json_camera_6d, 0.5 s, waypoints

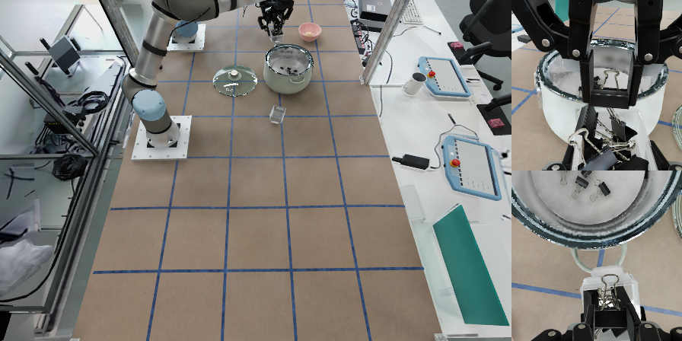R 113 -734 1332, 0 48 87, -98 17 -9, 31. L 103 -728 1391, 27 96 -1, -95 27 -14, 64. Camera 1015, 0 -48 -88
{"right": {"position": [0.113, -0.734, 1.332], "rotation": [0.190, 0.858, -0.477, -0.982, 0.168, -0.088], "gripper": 0.031}, "left": {"position": [0.103, -0.728, 1.391], "rotation": [0.134, -0.050, -0.990, -0.953, 0.267, -0.142], "gripper": 0.064}}

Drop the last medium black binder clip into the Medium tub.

{"right": {"position": [0.097, -0.760, 1.349], "rotation": [0.464, 0.774, -0.431, -0.886, 0.407, -0.221], "gripper": 0.000}, "left": {"position": [0.103, -0.728, 1.391], "rotation": [0.134, -0.052, -0.990, -0.953, 0.268, -0.143], "gripper": 0.024}}
